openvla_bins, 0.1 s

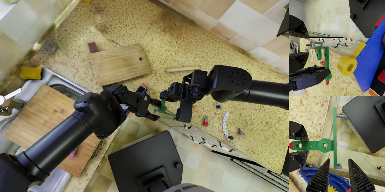R 100 13 725, -32 21 92, -92 -30 -25, 22. L 66 72 650, 62 31 72, 29 -94 16, 30. Camera 799, 14 -19 -97

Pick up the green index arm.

127 128 128 128 128 128 0 129 128 128 128 128 128 83
